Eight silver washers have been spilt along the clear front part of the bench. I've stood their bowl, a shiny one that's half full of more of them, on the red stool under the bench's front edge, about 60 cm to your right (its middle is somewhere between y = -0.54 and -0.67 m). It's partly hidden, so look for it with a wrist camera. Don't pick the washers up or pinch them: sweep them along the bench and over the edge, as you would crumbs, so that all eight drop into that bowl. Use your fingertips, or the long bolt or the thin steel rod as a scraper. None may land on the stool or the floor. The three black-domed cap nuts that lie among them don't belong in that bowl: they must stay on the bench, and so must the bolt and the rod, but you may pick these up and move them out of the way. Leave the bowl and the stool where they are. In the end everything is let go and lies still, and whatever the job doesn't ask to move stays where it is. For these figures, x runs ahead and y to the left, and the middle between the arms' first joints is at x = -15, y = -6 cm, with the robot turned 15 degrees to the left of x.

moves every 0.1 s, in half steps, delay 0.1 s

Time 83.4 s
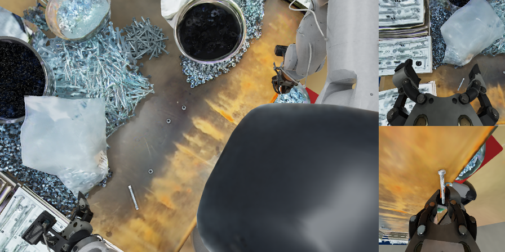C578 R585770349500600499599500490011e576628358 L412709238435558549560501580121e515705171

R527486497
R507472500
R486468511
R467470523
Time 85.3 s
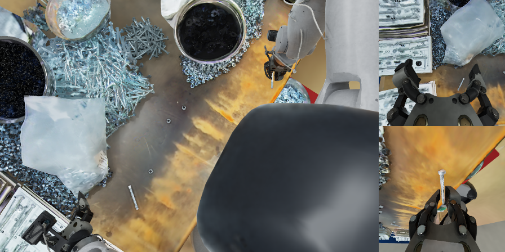C578 R574761359501600500599499489011e570619356 L412709238435558549560501580121e515705171

R480526510
R482522509
R487518506
R492516505
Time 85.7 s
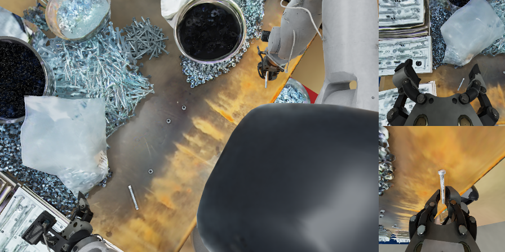C578 R570765361500600500599499489011e569623357 L412709238435558549560501580121e515705171

R493514504
R495510503
R498510501
R500514500
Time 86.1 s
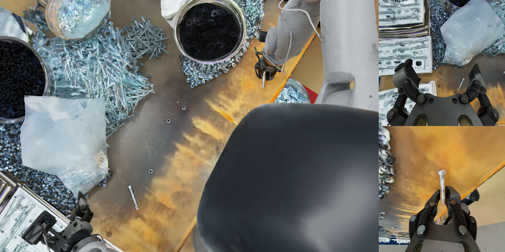C578 R569767361500600500599500489011e569625357 L412709238435558549560501580121e515705171

R501514502
R501510502
R503504501
hold
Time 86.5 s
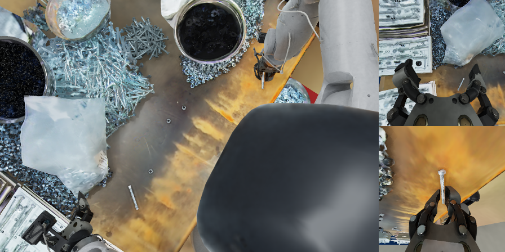C578 R569769361500600499599500489011e569627357 L412709238435558549560501580121e515705171

hold
hold
R501502502500500500520
R501500502500500500520
R501500502500500500515
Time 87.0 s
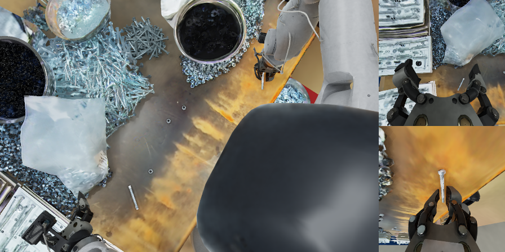C578 R569769361500600499599499489021e569627357 L412709238435558549560501580121e515705171

hold
hold
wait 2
R500476500
R500450500
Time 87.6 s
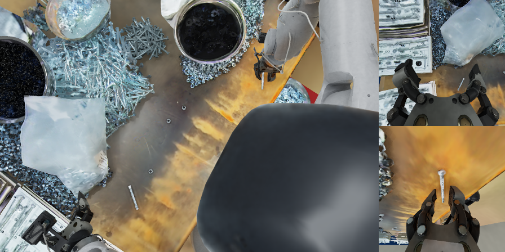C578 R569769361501600499599499489030e569626357 L412709238435558549560501580121e515705171

R496418500501500502530
R494398501501500502530
R493432504501500502520
R493474507503500501505
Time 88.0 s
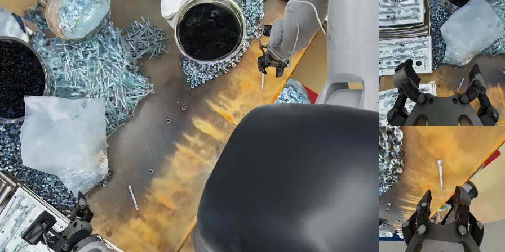C578 R569754361500600499599500489057e569614354 L412709238435558549560501580121e515705171

R497496499
hold
hold
hold
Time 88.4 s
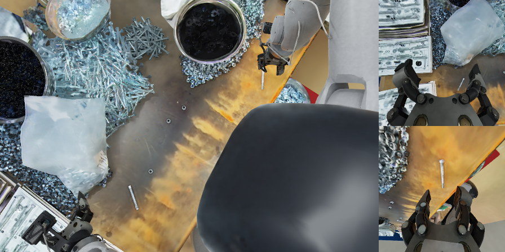C578 R569753361500600499599500489060e569611353 L412709238435558549560501580121e515705171

hold
hold
hold
hold
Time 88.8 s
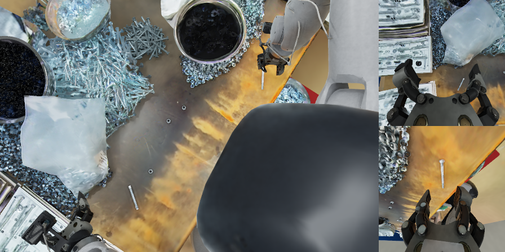C578 R569753361500600500599500489060e569611353 L412709238435558549560501580121e515705171

hold
hold
hold
hold
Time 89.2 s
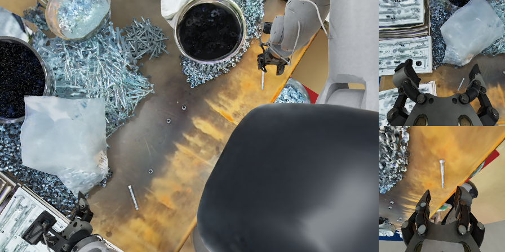C578 R569753361500600500599500489060e569611353 L412709238435558549560501580121e515705171

hold
hold
hold
hold
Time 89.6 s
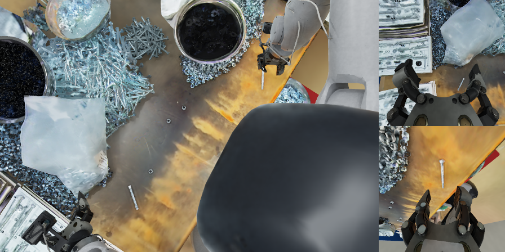C578 R569753361500600500599500489060e569611353 L412709238435558549560501580121e515705171

done
